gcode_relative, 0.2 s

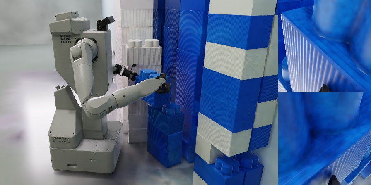R 540 -123 686, 8 82 -56, 99 -10 0, 0. L 357 136 688, 93 -16 -35, -11 -98 16, 0. Camera 532 -1753 1268, -9 93 -34, 100 10 0

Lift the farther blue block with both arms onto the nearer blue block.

T1 G91 G1 X22.1 Y15.4 Z1.6 A-0.1 B-0.1 C0.7 S0.0
T2 G91 G1 X17.2 Y10.0 Z5.0 A-0.2 B-0.8 C3.7 S0.0
